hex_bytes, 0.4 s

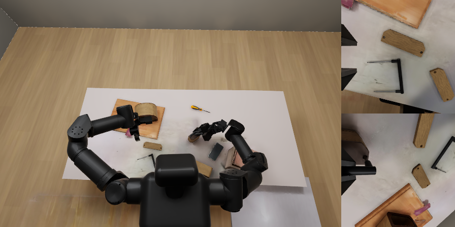R 161 1228 386, -71 71 4, -47 -51 72, 14. L -248 1153 329, 7 94 -34, 21 -35 -91, 34. Camera 1375, -2 92 40, 100 2 0

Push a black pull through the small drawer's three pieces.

7B77BD861800800800FFF800800800800800800AFD
